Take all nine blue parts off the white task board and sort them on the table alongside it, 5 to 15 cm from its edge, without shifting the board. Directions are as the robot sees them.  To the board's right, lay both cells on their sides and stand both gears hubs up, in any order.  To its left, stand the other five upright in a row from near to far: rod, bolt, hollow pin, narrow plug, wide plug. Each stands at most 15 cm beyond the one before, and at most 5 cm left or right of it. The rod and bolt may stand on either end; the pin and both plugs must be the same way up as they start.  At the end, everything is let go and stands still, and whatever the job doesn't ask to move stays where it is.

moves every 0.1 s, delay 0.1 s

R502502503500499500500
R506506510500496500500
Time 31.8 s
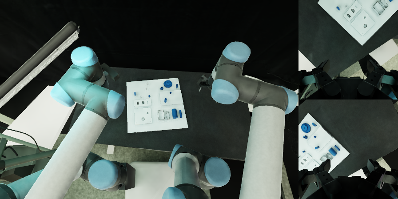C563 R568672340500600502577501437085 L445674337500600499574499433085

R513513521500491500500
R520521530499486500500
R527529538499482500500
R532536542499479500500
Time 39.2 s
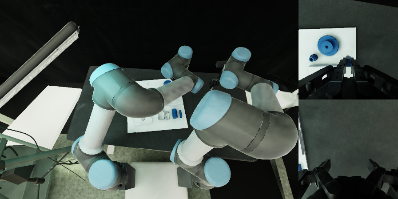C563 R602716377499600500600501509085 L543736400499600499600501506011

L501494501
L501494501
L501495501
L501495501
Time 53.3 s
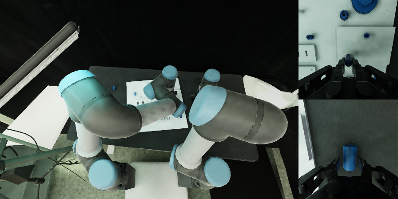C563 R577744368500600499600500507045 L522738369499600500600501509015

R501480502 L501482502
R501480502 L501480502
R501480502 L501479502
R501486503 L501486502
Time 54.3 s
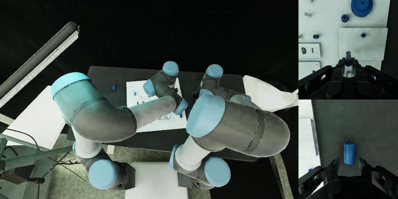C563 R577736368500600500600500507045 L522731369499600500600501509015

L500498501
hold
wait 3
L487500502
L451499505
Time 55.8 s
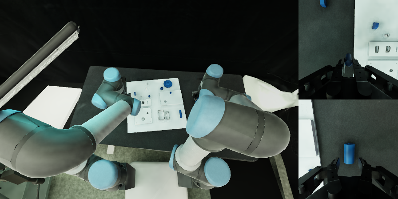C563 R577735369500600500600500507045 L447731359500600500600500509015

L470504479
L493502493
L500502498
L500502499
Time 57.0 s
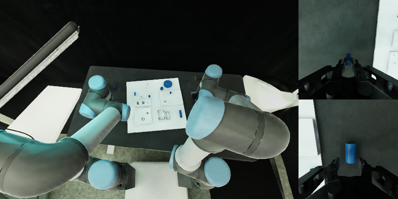C563 R573736366500600500600500507045 L435733351500600500600500509015

R412508423
R455506456
R488502487
hold
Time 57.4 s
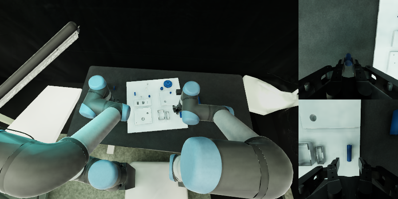C563 R547737345500600500600500507045 L435733351500600500600500509015

hold
hold
R501505503500501500484 L500504500
R501509506500500500484 L500508499
R501512506500500500484 L500512499
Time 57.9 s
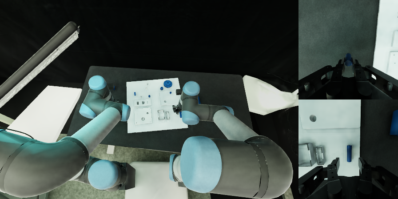C563 R547738346500600500600500506038 L435734351500600500600500509015

R500513505 L500512499
R500514503 L500512500
R500515501 L500511500
R500513499 L500510500
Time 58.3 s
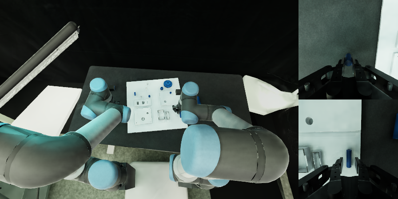C563 R547742348500600501600500507029 L435738351500600500600500509015

R500511499 L500508500
R500508499 L500506500
R500507498 L500504500
R500504498 L500502500
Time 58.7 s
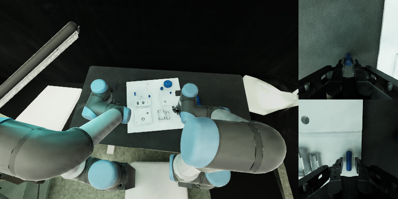C563 R547745348500600501600500507029 L435741351500600500600500509015

R500503498
R500501499499500500471 L500500500500500500515
R501500499499500500471 L500499500500500500515
R501499499499500500472 L500499500500500500515
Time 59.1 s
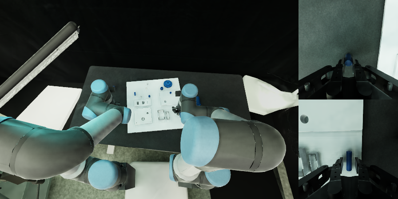C563 R547746348500600500600500507021 L435741351500600500600500509018

R500498499500500500486 L500499500500500500509
R500496500500501500487 L501497501
R500494501500501500487 L501494500
R500490501500500500487 L500489501
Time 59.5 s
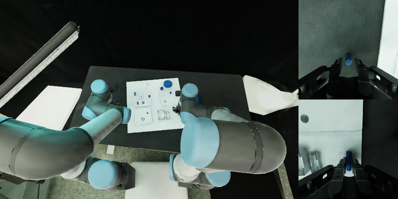C563 R547745347500600500600500506013 L435741351500600500600500509030

R500488500 L500484501
R500485500 L500482502
R500484501 L500481502
R500482501 L500481502
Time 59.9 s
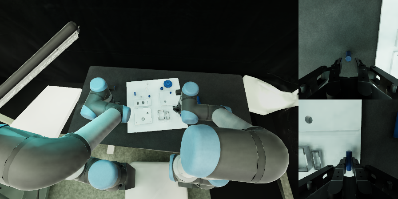C563 R547741347500600500600500506013 L435736350500600500600500509030

R500482501 L500481502
R500488501 L500487502
R500494501 L500493502
L500497502
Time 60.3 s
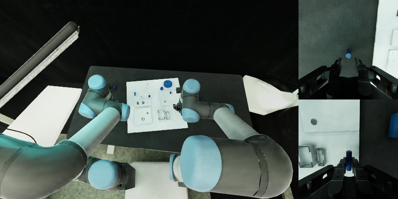C563 R547736347500600500600500506013 L435731350500600500600500509030

L500498502
L500498502
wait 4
R510501503
R533503509
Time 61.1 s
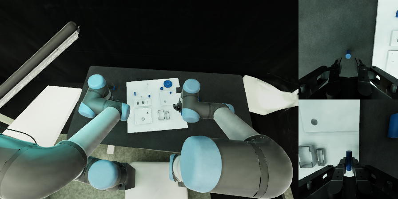C563 R547736348500600500600500506013 L435731351500600500600500509030

R562506514
R580508513
R580508506
R558507501
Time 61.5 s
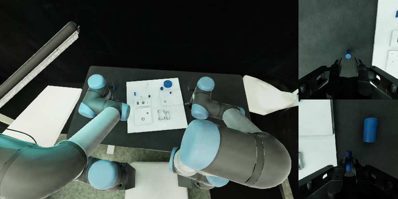C563 R568737352501600500600499507013 L435731351500600500600500509030

R528504498
R507503499
R501502499
R501502499
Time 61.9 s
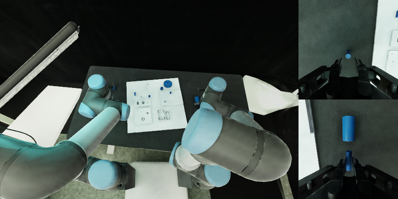C563 R579738352500600500600500507013 L435731351500600500600500509030

R501502499
R500502499
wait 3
L514500512
L552501540
L604506569
L585507553
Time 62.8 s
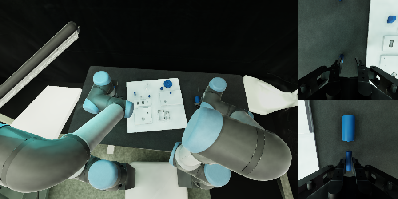C563 R579739351500600500600500507013 L446730359500600500600500509030

L605514548
L610518537
L598517531
L559513512
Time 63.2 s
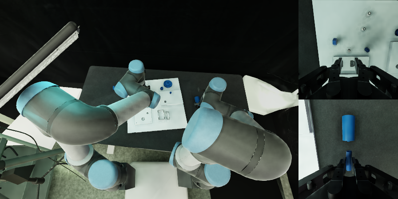C563 R579739351500600500600500507013 L485735377500600500600500509030

L521506503
L517505503
L501503499
L501502499
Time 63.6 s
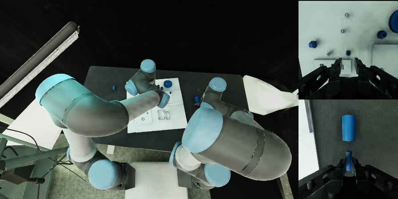C563 R579739351500600500600500507013 L495737379500600500600500509030

hold
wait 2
R500504500 L499505503
R500508500 L499508506
R500512500 L498512507
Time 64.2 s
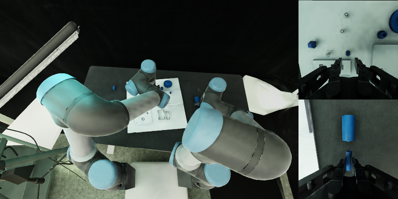C563 R579739351500600500600500506013 L495738379500600500600500509030

R500512500 L499511506
R500512500 L499512505
R500512500 L499513503
R500510500 L499512502
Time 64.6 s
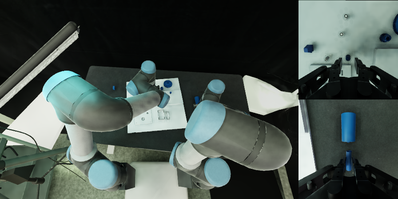C563 R579744351500600500600500506013 L495742381500600500600500509030

R500509500 L499510501
R500505500 L499507500
R500504500 L498505500
L498503499
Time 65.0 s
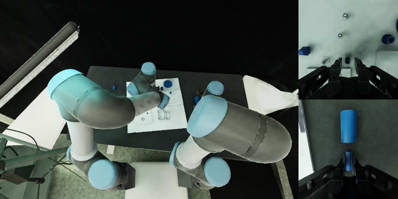C563 R579747351500600500600500506013 L495745381500600500600500509030

L498501500
R500500500500500500519 L499500500499500500470
R500499500500500500519 L499499500499500500470
R500499500500500500519 L499498500500500500470
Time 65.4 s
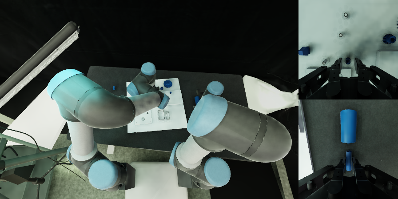C563 R579747351500600500600500506016 L495746381500600500600500509022

R500499500500500500512 L499497500500500500485
R500497501 L499494500500500500489
R500494501 L500492500500500500489
R500488501 L500488501501500499489
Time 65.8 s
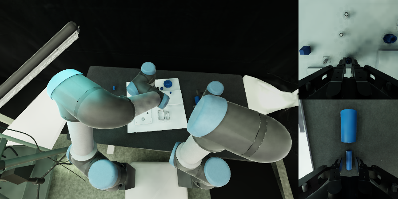C563 R579747351500600500600500506032 L495745381499600499600501509011

R500484501 L501486502
R501482501 L501483502
R501482501 L501482501
R501482501 L501480501
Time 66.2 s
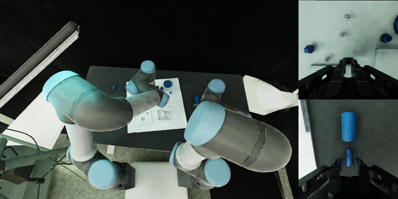C563 R579742351500600500600500506032 L495741381500600500600500509011

R500481501 L501480501
R500487501 L501486501
R500493502 L501492501
R500499502 L501496502
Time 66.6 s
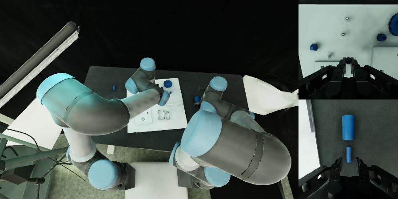C563 R579737351500600500600500506032 L494737381500600500600500509011

L501496502
L501497501
L500498501
hold
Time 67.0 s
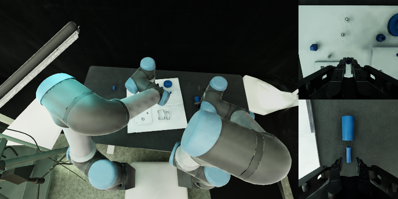C563 R579737351500600500600500506032 L495736381500600500600500509011

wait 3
L486500501
L449502503
L402504502
L367506493
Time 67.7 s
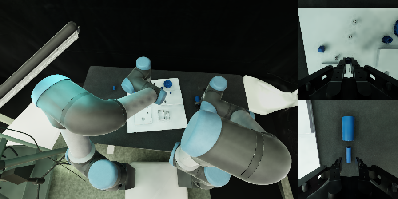C563 R579737351500600500600500506032 L484736382500600500600500509011

L361507480
L379507471
L419505475
L462503486
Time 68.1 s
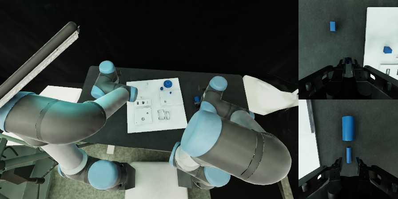C563 R579737351500600500600500506032 L439738376500600500600500509011

L491502495
L500502498
L500502498
L500501498
L500501498
hold
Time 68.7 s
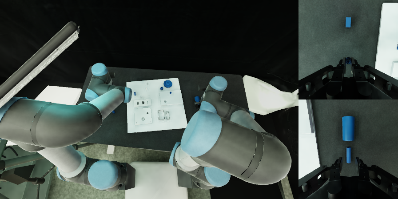C563 R579737351500600500600500506032 L433738374500600500600500509011

R496498507
R482495527
R459493554
R432493575500499500500
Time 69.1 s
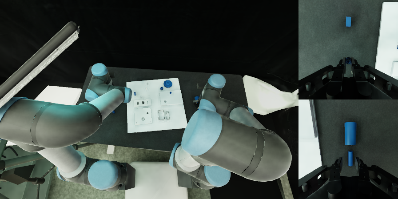C563 R575735357500600500600500506032 L433738374500600500600500509011

R406497582
R386502576499498500500
R379507560
R391510540
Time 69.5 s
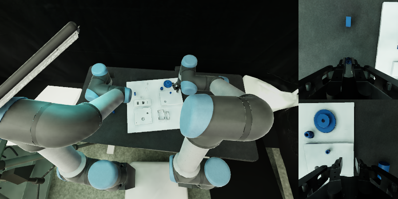C563 R542734386500600500600500508032 L433738374500600500600500509011

R424509521500499500500
R464506508
R492503501
R501502499
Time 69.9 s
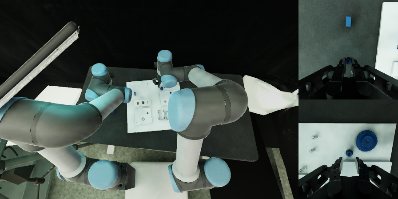C563 R517736394500600500600500509032 L433738374500600500600500509011

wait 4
R501505503 L500506500
R500509507 L499512500
R500513508 L499517500
R500514506 L499516500
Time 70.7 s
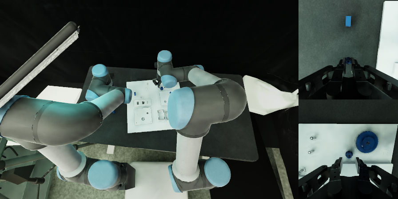C563 R517739395500600500600500509032 L433741374500600500600500509011

R501512503 L500514499
R501511501 L499512499
R501508500 L499509499
R501506500 L499507500
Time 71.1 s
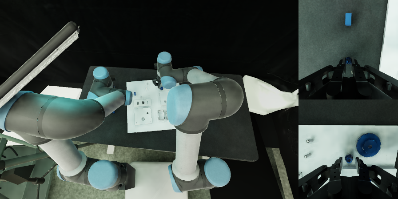C563 R517743396500600500600500509032 L433745374500600500600500509011

R501502500 L499504500
L499503500
R500500500500500500469 L499501499499500500516
R500499500500500500469 L499501499499500500516
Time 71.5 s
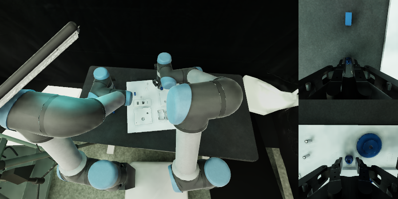C563 R517743396500600500600500509031 L433746374500600500600500509011

R500498500500500500469 L500500500500500500516
R500497500500500500483 L500499501500500500508
R500495500500500500486 L500497501
R500492500500500500486 L500494500
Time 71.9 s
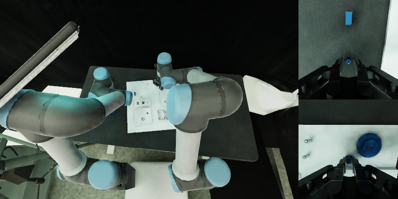C563 R517743396500600500600500509014 L433746374500600500600500509027

R500488501500500500486 L500489501
R500485501 L500484501
R500482502 L500481502
R500480502 L501480501
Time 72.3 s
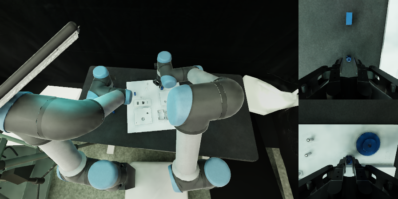C563 R517741396500600499600500509014 L433743374500600499600500509027

R500479502 L501481502
R500478502 L500481502
R500484502 L500487502
R500490502 L500492502
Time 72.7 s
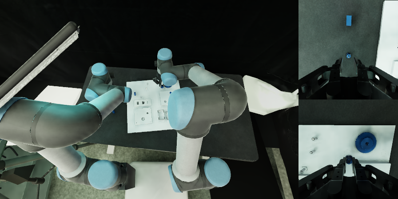C563 R517735396500600499600500509014 L433738374500600499600500509027

R500496502 L501497502
R500496502 L501497501
R500496502 L501498501
R500496501 L500498501
R500497501
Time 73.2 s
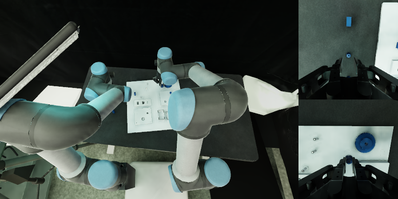C563 R517734396500600499600500509014 L433736374500600499600500509027

R500498501
hold
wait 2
R515500501
R551501501
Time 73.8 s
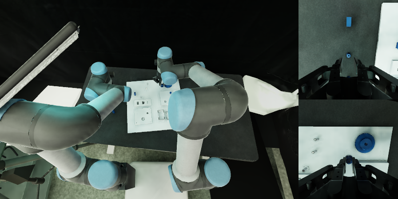C563 R517733396500600500600500509014 L433736374500600499600500509027

R596503497
R627505488
R632507476
R613506469
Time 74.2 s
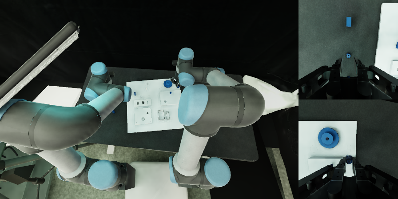C563 R551735394500600500600500509014 L433736374500600499600500509027

R575505473
R534502486
R508502496
hold
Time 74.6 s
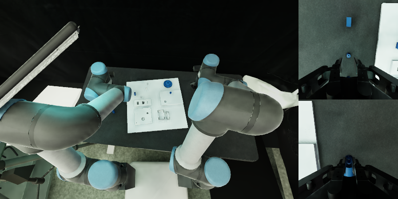C563 R576736386500600500600500509014 L433736374500600499600500509027

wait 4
L522500509500504500500
L570501524500512500500
L617503532500519500500
L613505523500518500500
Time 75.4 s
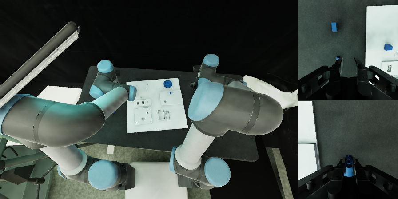C563 R576736386500600500600500509014 L447736379500600500600500501027

L564504509500510501500
L518503501
L500502499
L500502499
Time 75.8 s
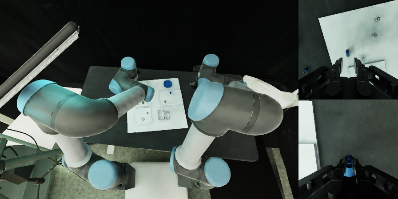C563 R576736386500600500600500509014 L469737383500600500599500488027

L499502499
L499502499
L499502499
L500502499
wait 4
R500505500 L500505504500494500500
R500511500 L500509508500489500500
R500516500 L500513509500488500500
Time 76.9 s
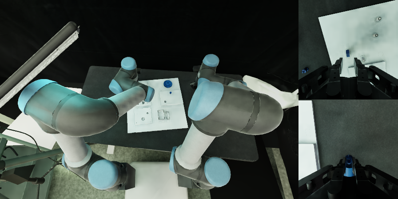C563 R576737386500600500600500509014 L470738383500600500600500492027

R500516500 L500514507500492499500
R500514500 L500513504500497499500
R500512500 L500511502
R500508500 L500507501
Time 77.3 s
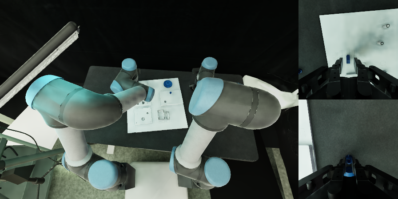C563 R576742386500600500600500509014 L470743385500600500600500501027

R500505500 L500505501
L500502501
hold
R500500500500500500532 L500499500500500500473
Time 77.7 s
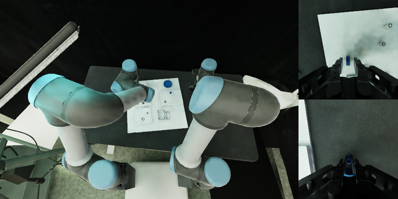C563 R576744386500600500600500509014 L470745385500600500600500501027

R500499500500500500532 L500498500500500500473
R500499500500500500532 L500497500500500500473
R500500500500500500525 L500496501501500500488
R500497500500500500512 L500494501501500500491
